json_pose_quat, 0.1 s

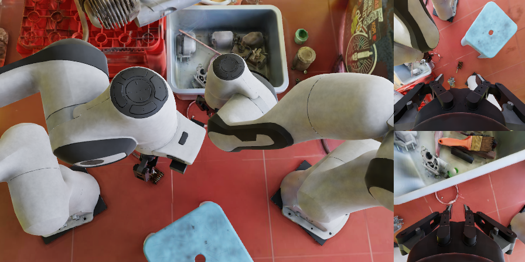R 223 -78 115, 0 0 -100, -31 -95 -1, 29. L 42 69 421, 1 0 -100, -92 40 -1, 85. Camera -138 11 1185, 28 -3 -96, -1 -100 2
{"right": {"position": [0.223, -0.078, 0.115], "rotation": [0.002, -0.987, 0.159, -0.002], "gripper": 0.029}, "left": {"position": [0.042, 0.069, 0.421], "rotation": [0.004, -0.547, 0.837, -0.004], "gripper": 0.085}}

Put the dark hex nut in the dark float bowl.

{"right": {"position": [0.209, -0.033, 0.086], "rotation": [0.002, -0.982, 0.188, -0.002]}, "left": {"position": [0.040, 0.070, 0.423], "rotation": [0.002, -0.546, 0.838, -0.002]}}
